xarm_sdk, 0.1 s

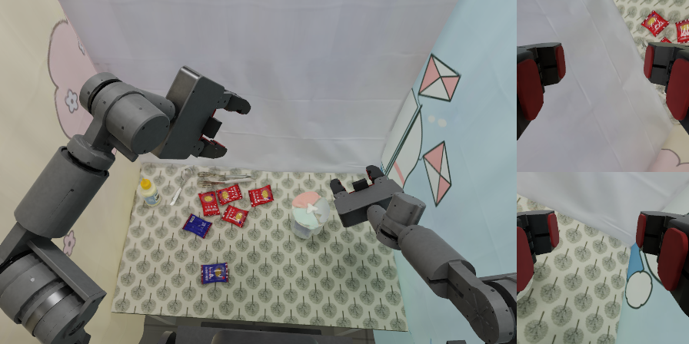R 606 -282 240, 71 -5 -70, 28 -90 34, 106. L 574 116 535, 50 -29 -82, -65 50 -57, 106. Camera 37 11 1261, 49 3 -87, 6 -100 0
right.set_servo_cartesian([605.6, -282.2, 240.4, 153.9, -38.6, 34.3])
right.set_gripper_position(850)
left.set_servo_cartesian([573.6, 115.5, 534.8, -144.9, 3.6, -124.7])
left.set_gripper_position(850)

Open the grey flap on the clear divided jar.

right.set_servo_cartesian([600.2, -284.0, 240.9, 151.0, -38.7, 44.2])
right.set_gripper_position(848)
left.set_servo_cartesian([571.9, 111.5, 536.1, -144.8, 3.4, -124.9])
